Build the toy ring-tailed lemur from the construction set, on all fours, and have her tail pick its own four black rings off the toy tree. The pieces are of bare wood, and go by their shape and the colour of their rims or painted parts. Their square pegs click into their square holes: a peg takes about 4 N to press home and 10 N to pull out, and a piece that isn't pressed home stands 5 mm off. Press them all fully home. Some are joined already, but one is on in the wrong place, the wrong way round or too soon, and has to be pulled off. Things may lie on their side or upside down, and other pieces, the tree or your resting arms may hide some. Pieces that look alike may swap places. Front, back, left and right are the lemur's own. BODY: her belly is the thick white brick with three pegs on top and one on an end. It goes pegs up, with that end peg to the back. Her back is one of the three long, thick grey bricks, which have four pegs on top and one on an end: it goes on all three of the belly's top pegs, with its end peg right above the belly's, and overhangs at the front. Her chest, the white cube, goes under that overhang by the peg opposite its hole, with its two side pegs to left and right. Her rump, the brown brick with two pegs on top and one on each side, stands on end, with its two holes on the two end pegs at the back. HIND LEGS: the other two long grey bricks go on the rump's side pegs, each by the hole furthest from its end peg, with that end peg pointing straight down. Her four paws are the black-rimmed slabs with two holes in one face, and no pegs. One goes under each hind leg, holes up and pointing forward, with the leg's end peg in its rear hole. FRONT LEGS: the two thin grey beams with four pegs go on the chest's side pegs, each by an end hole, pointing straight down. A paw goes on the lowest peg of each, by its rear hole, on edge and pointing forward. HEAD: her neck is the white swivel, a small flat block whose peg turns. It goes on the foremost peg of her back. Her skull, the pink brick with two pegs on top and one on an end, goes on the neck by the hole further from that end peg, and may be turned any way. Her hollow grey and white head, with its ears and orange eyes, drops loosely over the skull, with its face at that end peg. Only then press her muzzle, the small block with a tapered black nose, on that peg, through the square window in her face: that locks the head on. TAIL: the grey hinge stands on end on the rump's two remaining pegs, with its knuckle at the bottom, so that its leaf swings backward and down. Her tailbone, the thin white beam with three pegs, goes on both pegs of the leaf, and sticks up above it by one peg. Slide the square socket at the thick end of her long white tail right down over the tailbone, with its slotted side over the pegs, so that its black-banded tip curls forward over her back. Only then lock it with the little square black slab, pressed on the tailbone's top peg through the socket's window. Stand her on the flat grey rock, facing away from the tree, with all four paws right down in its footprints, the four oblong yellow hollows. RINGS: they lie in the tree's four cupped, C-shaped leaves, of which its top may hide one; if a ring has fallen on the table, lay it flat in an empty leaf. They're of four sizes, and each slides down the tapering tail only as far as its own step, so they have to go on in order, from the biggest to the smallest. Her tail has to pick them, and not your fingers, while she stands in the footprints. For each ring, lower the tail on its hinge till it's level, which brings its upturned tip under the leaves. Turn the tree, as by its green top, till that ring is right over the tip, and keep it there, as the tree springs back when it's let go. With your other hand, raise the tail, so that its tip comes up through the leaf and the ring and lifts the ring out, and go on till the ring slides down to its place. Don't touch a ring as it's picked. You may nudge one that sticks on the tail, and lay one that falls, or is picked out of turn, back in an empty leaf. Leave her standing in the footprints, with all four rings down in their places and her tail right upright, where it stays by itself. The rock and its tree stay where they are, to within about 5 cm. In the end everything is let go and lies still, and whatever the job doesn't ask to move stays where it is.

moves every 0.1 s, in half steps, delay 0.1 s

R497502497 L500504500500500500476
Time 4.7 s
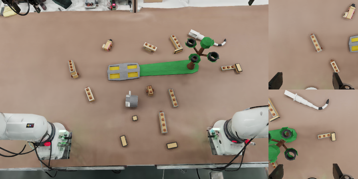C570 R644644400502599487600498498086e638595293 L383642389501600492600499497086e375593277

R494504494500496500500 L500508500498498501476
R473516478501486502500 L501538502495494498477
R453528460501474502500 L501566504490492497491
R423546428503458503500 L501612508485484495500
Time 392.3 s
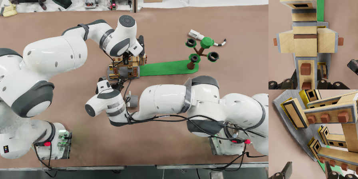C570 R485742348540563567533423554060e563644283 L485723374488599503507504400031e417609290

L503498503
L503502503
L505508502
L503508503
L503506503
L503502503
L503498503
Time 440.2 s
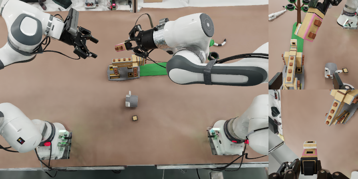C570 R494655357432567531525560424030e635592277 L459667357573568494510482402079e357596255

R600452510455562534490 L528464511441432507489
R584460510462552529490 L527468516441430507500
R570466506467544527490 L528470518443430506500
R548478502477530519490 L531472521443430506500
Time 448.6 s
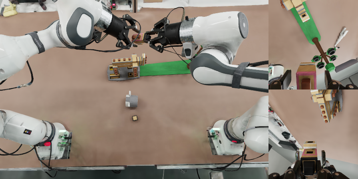C570 R513646359431562539478533408030e649593266 L506656365569572511522465591060e384593268

L496502499
hold
L497502499
L497502499
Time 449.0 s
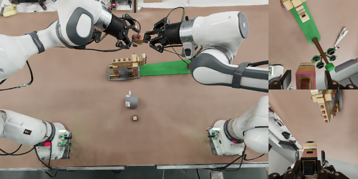C570 R513646359431562539478533408030e649593266 L505656365569572511521465591060e384593268

L499502498
L497502497501498502500
L495502498501498504500
L495502498
L497500497
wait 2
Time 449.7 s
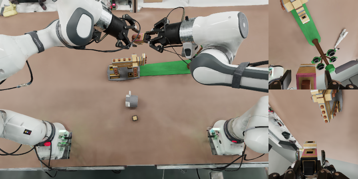C570 R513646359431562539478533408030e649593266 L505657365568572511522465591060e384593268

hold
hold
hold
hold
hold
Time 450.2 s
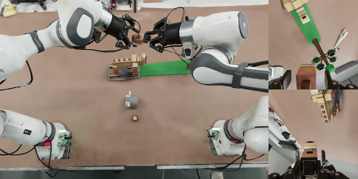C570 R513646359431562539478533408030e649593266 L505657365568572512521465591060e384593268

hold
L496500499
L496500499
L496500499
L496500499
L496500499
L496500499
L496498499
L496498499
L496498499
L496498499
L496498499
L496500499
L496500499
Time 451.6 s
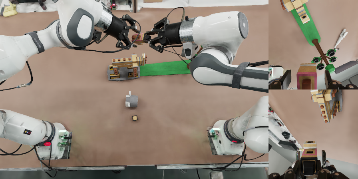C570 R513646359431562539478533408030e649593266 L505657365568572512521465591060e384593268

hold
hold
hold
hold
L499500503498500501460
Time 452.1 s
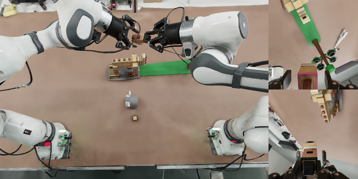C570 R513646359431562539478533408030e649593266 L505657365568573512521465591060e384593268

L500500500498500501460
L502500499498500501460
L502500499498500501460
L502498499500500500469
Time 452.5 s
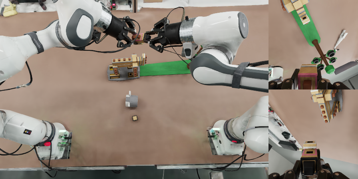C570 R513646359431562539478533408030e649593266 L505657365568573512521465592032e384593268

L502498499500500500469
L502498499500500500469
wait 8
R502496499 L497504503501500502490
R504494499 L491508505
R508490497 L486512509501500504490
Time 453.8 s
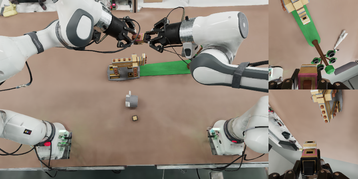C570 R513646359431562539478533408030e649593266 L505657365567573513520466592031e384593267

R509486497501500502490 L481518511
R511484496 L477520513500498506490
R511482496 L472524517500498506490
R513478495 L468528518501498508490
R515476495 L465532521501498508490
R517474494 L463534522501498508490
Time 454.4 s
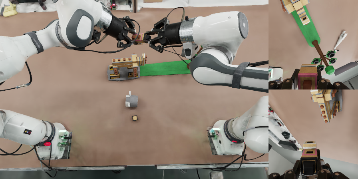C570 R513646359431562539478533408030e649593266 L504657365567573513521465591031e384593267

R517472494501502504490 L460536523499496509490
R519472493 L458538526499496509490
R519470493 L456540527499496509490
R521468492 L455542527499496509490
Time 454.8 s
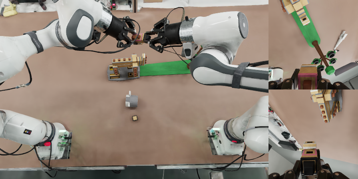C570 R513646359431562539479533408030e649593266 L504657365566574513521465591031e384593267

R521468492 L453544528500496511490
R521466492 L451544529500496511490
R521466492 L449546529500496511490
R521466492 L451546529499496509490
R521466492 L451546529499496509490
R521466492 L451546529499496509490
R521466492 L451546529499496509490
R521466492 L451546529499496509490
R521466492 L451546529499496509490
R521466492 L451546529499496509490
R521466492 L451546529499496509490
R521466492 L451546529499496509490
R521466492 L451546529499496509490
R521466492 L448548532499496509490
R521466492 L444552533499496509490
R521466492 L440554535499496509490
R521466492 L436556536499496509490
R521466494 L433560539499496509490
R521466492 L430562541499496509490
R523464494 L430562541499496509490
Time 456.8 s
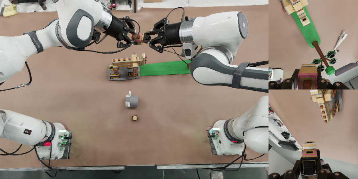C570 R513646359431562538479533408030e649593266 L504658365566574513521465591032e384593267

R521466492 L440554535499496509490
R521478492 L473526514
R519492493 L494508502
R518498496
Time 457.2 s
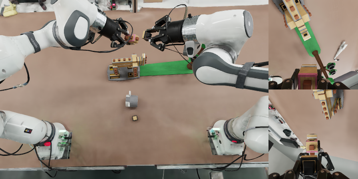C570 R513642359430560539478534409030e651593265 L495665370562577515519467592031e384593268

R518500496
R518500496
R518500496
R518500496
R518500496
R516500496
R515502499
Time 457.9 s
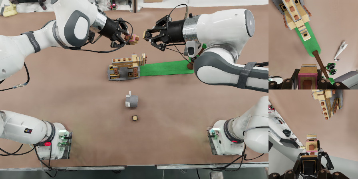C570 R514641358430560539478533408030e651594265 L495665370562577515520466592031e384593268

R510506498
R510508498
R508508499
R508508499
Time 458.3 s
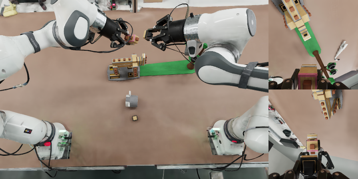C570 R514641358430560539477533408030e652594264 L495665370562577514521466592031e383593268

R508506499
R508506499 L500500500502502499490
R508506499 L498502501
R508506499 L490512502508512510490
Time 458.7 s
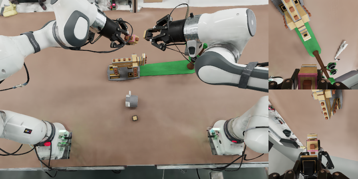C570 R514641358430560539477533408030e652594264 L495665370562577515521466592031e383593268

R508506499 L481522505513520519490
R508506499 L467538508521534533490
R508504499 L457552509524546542490
R506502498 L447562513522556549490
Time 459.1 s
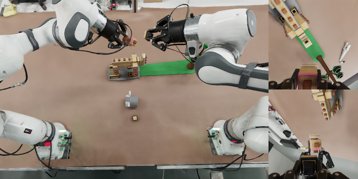C570 R515642358431560539477533408030e652594264 L492668370555582515536460585031e383593268

L446568520521562552490
L445568524515568554490
L451566529513570553490
L453564530506572551490
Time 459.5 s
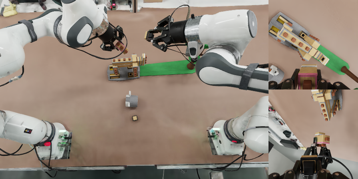C570 R516642358431560539477533408030e653594263 L481679371534593513571466562031e384593271

L455564529501574551490
L459568528496570546490
L463570528492564541490
L477578523490550531490
